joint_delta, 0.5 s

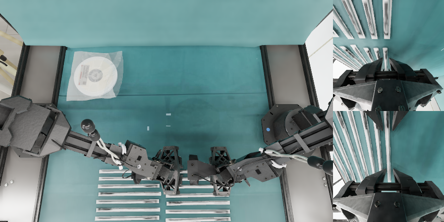R joints 29 10 40 -5 35 33, -142 -179 13, 1 10 -99, 100 0 1, 20. L joints -18 34 1 13 33 152, -144 -60 15, 0 -39 -92, 100 2 0, 20. Camera -156 -16 796, 29 1 -96, 1 -100 -1

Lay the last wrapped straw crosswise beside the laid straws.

R508419413528680478530 L486426449443686546531
